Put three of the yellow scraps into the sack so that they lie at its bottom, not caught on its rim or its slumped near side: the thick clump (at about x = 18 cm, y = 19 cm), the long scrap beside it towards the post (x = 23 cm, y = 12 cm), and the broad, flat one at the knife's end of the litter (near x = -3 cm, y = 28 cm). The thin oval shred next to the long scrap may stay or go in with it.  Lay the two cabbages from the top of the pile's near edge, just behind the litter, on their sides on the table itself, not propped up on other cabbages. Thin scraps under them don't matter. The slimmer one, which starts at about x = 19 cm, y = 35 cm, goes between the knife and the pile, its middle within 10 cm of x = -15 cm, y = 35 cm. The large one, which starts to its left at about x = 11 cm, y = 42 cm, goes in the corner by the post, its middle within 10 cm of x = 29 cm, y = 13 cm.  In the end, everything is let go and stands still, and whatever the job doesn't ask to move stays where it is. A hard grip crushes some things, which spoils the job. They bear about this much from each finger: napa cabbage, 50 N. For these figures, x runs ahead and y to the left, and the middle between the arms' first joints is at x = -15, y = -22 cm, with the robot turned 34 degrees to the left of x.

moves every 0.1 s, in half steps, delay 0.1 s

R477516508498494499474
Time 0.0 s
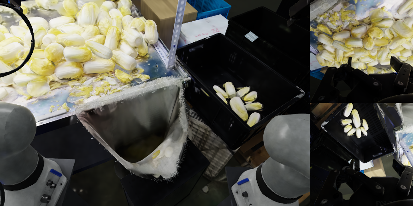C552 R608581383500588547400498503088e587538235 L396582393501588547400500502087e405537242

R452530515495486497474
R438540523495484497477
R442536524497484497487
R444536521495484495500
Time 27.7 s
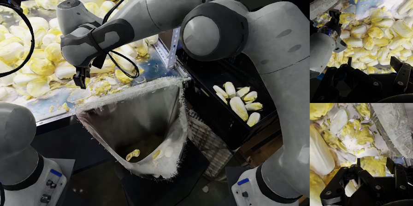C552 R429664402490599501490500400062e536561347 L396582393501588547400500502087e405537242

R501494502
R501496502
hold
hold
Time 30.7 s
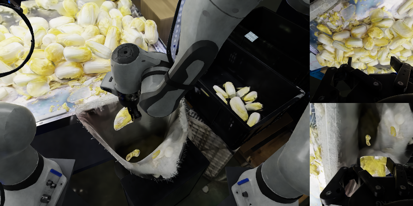C552 R481669366495598517548518414062e559524328 L396582393501588547400500502087e405537242

R514550490506488498490
R521572478504486499490
R511548489502492499490
R502542501
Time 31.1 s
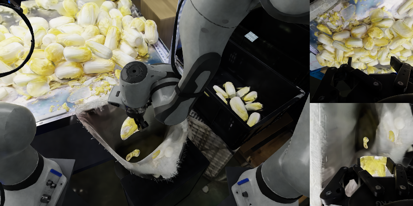C552 R486680362495598519555519418062e555527330 L396582393501588547400500502087e405537242

R497554505
R500580500
R497554505
R492544510
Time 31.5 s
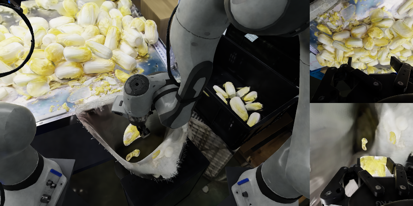C552 R487691362496598519555518418062e548535334 L396582393501588547400500502087e405537242

R490552511
R490578509
R490556511
R491544513
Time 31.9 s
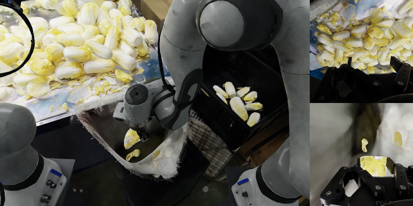C552 R486703364496598519555519419062e540544337 L396582393501588547400500502087e405537242

R492550510
R492578508
R490558509
R490546511
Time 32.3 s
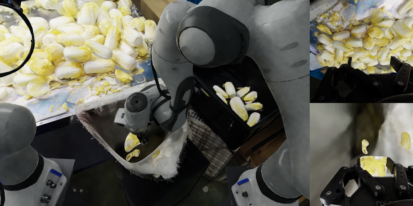C552 R485715366496598519555519419062e534554339 L396582393501588547400500502087e405537242

R493550512
R492578510
R489558507
R489546511
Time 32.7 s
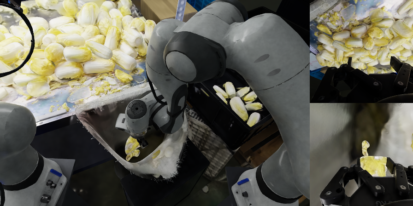C552 R484727368496598520555519418062e529565341 L396582393501588547400500502087e405537242

R493550512
R493578512
R491560506
R489546511
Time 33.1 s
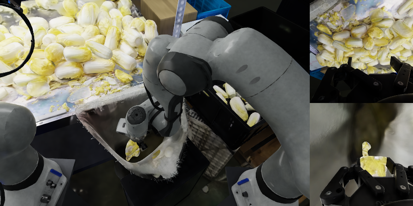C552 R483740370496598520555519419062e526578343 L396582393501588547400500502087e405537242

R491550515
R493572514
R491580513
R485568514
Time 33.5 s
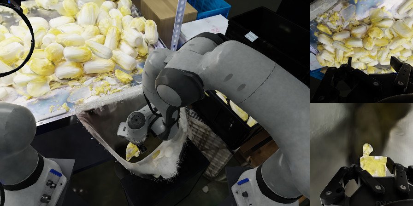C552 R483750373496598520555519419062e526589344 L396582393501588547400500502087e405537242

R488562516
R490568511
R490566511
R490556509
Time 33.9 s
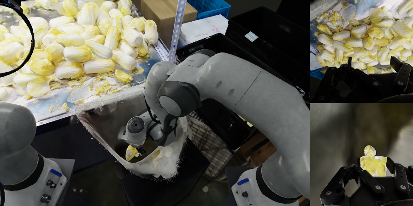C552 R481764375495598520555519419062e528602346 L396582393501588547400500502087e405537242

R489544507
R491534506
R495530503
R496526501
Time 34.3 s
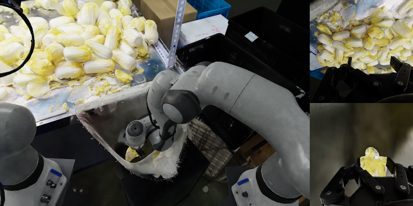C552 R480772377495598520555519419062e531612347 L396582393501588547400500502087e405537242

R494520502
R494514502
R496514501
R498516501
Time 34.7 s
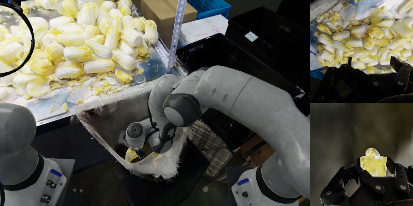C552 R480776377495598520555519419062e533617347 L396582393501588547400500502087e405537242

R498518501
R496516501
R496508501500498500515
R498502501500498500515
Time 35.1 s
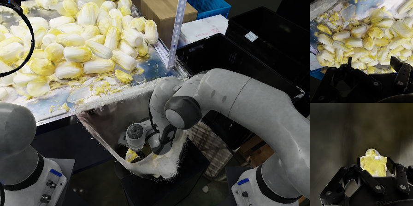C552 R479778378495598520555519419062e534620347 L396582393501588547400500502087e405537242

R499500498500500500515
R499500498500500500509
hold
hold
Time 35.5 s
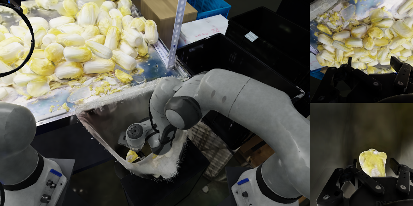C552 R479778378495598520555519419076e534619347 L396582393501588547400500502087e405537242

hold
R500474494
R499448490
R503414487
R506404484
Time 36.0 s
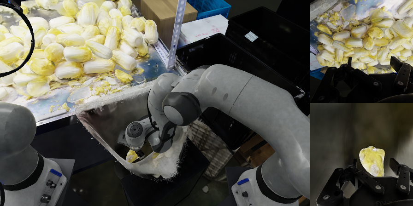C552 R479771376495598520556519419076e531612347 L396582393501588547400500502087e405537242

R513396478
R514392476
R514388476
R514388476
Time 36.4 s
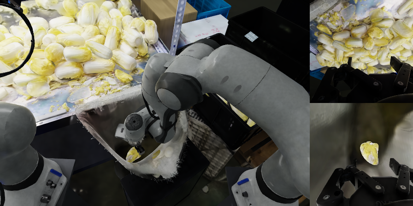C552 R480750372495598520556520419076e526589344 L396582393501588547400500502087e405537242

R515390477
R515390479
R514390482
R511388480
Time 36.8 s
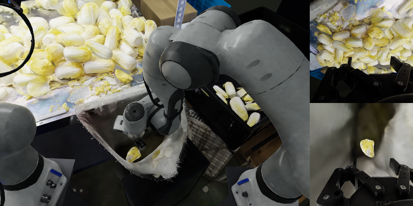C552 R482726368495598520556520419076e528565340 L396582393501588547400500502087e405537242

R512388482499508504500
R512390484498514507500
R510392485495524514500
R509392485494530516500
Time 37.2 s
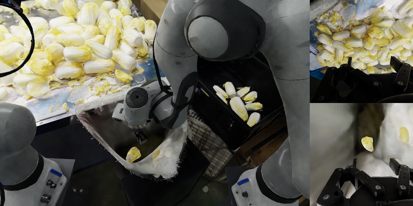C552 R483703365492598520548522415076e539544336 L396582393501588547400500502087e405537242

R505394497494532518492
R502398506494532518492
R495406522494532518493
R495416528494532518500
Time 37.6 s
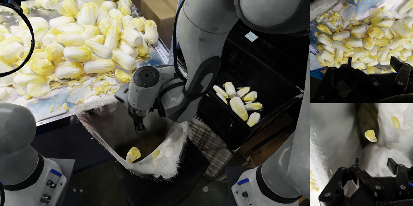C552 R483680365483597520523523405068e552529330 L396582393501588547400500502087e405537242

R491424544494532518500
R487426551495530520500
R486438564493530520500
R487452568493530520500
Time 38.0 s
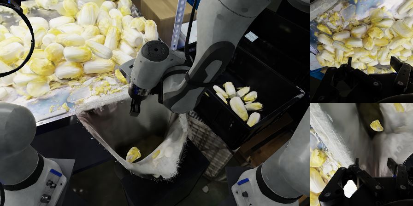C552 R481664375474594522496521402068e563522328 L396582393501588547400500502087e405537242

R488472570494530518500
R485480568496530518500
R489492542497518511500
R489496544497516511500
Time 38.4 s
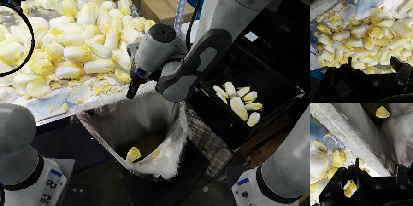C552 R479657389468591525472516405068e566522330 L396582393501588547400500502087e405537242

R489496559495524514500
R489496559497520513500
R488502557497518513500
R490498554497522513500
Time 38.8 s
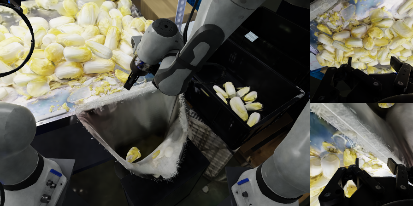C552 R478656399463589527458510410068e565525335 L396582393501588547400500502087e405537242

R491498558497520511500
R492500531498510507500
R492500525500508506500
R495500528500510506500
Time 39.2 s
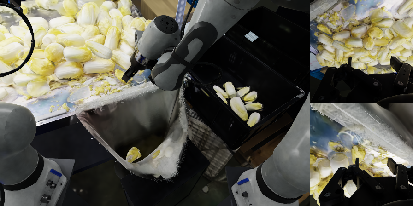C552 R476656408461587530447505415068e564528339 L396582393501588547400500502087e405537242

R494500531500510506500
R494502524499508504500
R497500519499508504500
R494500518499506504500
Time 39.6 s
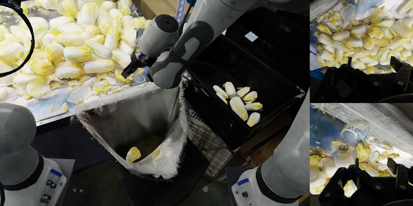C552 R476656413460586532441503419068e563529340 L396582393501588547400500502087e405537242

R494500518499506504500
R496500518499506504500
R496500518499506504500
R497500511
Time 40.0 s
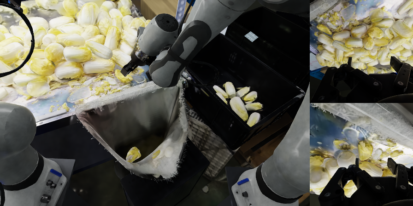C552 R475656416459585533438501422068e563530341 L396582393501588547400500502087e405537242

R498500507
hold
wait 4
R493518512
R487534520
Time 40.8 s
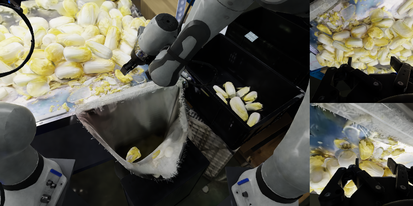C552 R475656417459585533437500422068e562532342 L396582393501588547400500502087e405537242

R477554529
R474556528
R479538522
R484530519
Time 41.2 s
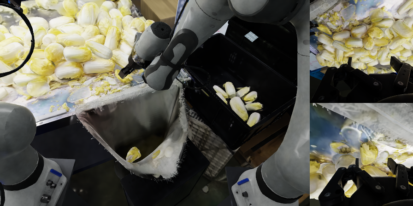C552 R471666421458585533437499422068e557539348 L396582393501588547400500502087e405537242

R486526516
R485532512
R488520509
R494512508
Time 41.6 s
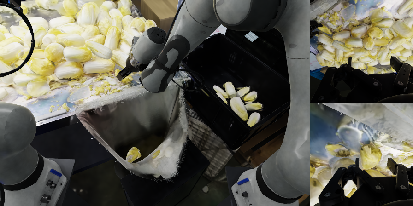C552 R468672424458585533437499422068e554545351 L396582393501588547400500502087e405537242

R494512508
R491516506
R491516506
R496508507
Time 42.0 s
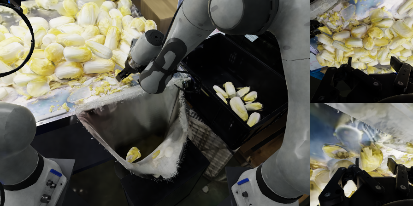C552 R467675425459585533437499422068e552548352 L396582393501588547400500502087e405537242

R495510505
R493512506
R495508505
R499502504502500499460
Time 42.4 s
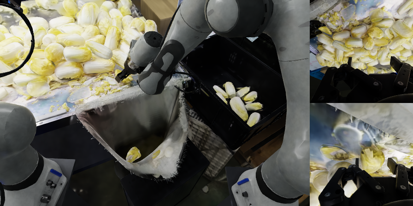C552 R466677426459585533437500422068e551550353 L396582393501588547400500502087e405537242

R501500502502500499460
R499500498500500500460
R499500498500500500460
R502500499500500500460
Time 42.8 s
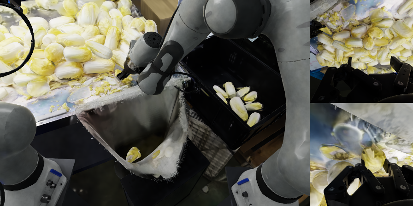C552 R465677426459585534437500422041e551550353 L396582393501588547400500502087e405537242

R502500499500500500463
R502500499500500500463
R505474497500500500463
R511446493
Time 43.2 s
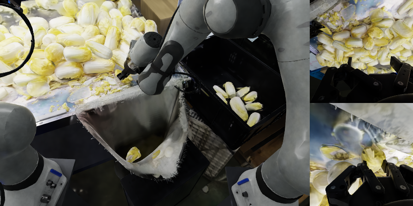C552 R466677426458585534437500422037e551549352 L396582393501588547400500502087e405537242

R519412476
R523402463
R522436451501484489490
R517472448504470482490
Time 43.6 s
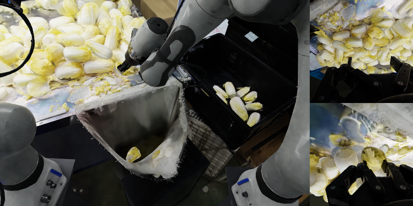C552 R469660421459585533439502421037e558537346 L396582393501588547400500502087e405537242

R514498444503468481490
R515500440504468482490
R517498431503468481490
R515498434506468482490
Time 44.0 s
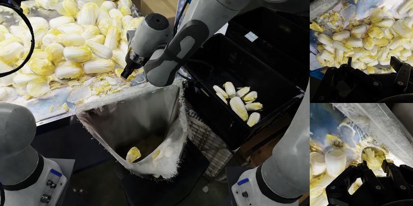C552 R472659409464589527461511409037e563531342 L396582393501588547400500502087e405537242

R516502436506468482490
R515502434506468482490
R516500436505468480490
R516500438505468480490
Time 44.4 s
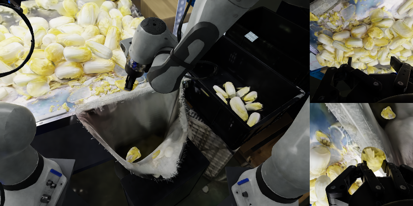C552 R475659395471593522486519403037e565526337 L396582393501588547400500502087e405537242

R516504438503470481490
R516506442504470482490
R515508448506468482490
R516512450505468480490
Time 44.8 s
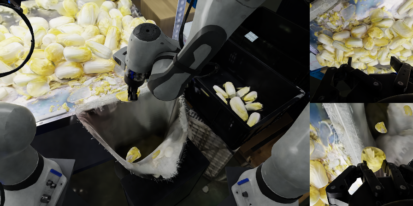C552 R479661382479596519513522403037e566523331 L396582393501588547400500502087e405537242

R515522446506472482490
R514530444505476486490
R514532451503480489490
R513542463503480489490
